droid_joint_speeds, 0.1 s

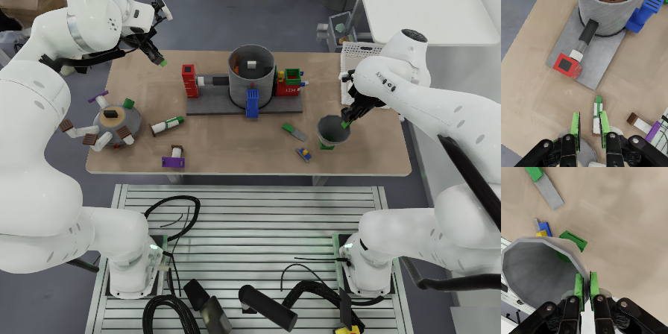R joints 3 -23 4 -143 15 114 -28, 379 -319 144, -11 21 -97, 46 -86 -24, 6. L joints -4 -21 -3 -123 -17 117 57, 504 287 302, 22 -29 -93, -84 -55 -3, 22. Camera -192 25 1009, 43 -2 -91, 0 -100 2

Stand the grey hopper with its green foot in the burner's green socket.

[0.05, 0.60, 0.06, 0.88, -0.05, -0.29, 0.16, 1.00, 0.00, 0.00, 0.00, 0.00, 0.00, 0.00, 0.00, 0.74]
